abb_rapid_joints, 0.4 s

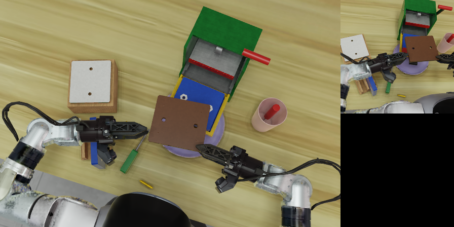R joints -20 -50 15 3 -34 -73 5, 214 -41 220, 8 100 0, 0 0 -100, 9. L joints 1 64 -3 -9 38 -62 10, 213 92 219, 33 -94 -1, 0 -1 100, 31. Camera 73 -18 978, 25 8 -97, 31 -95 0
T_ROB_R: MoveAbsJ [-19.8,-49.6,14.7,2.8,-33.8,-72.8,5.3], vmax, fine, tool0;
T_ROB_R: g_MoveTo 9.3;
T_ROB_L: MoveAbsJ [1.2,63.6,-2.6,-8.5,37.7,-61.7,10.3], vmax, fine, tool0;
T_ROB_L: g_MoveTo 30.5;

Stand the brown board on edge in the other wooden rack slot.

T_ROB_R: g_MoveTo 0.0;
T_ROB_L: MoveAbsJ [-1.9,61.7,-6.1,-10.0,36.9,-58.7,7.6], vmax, fine, tool0;
T_ROB_L: g_MoveTo 31.0;
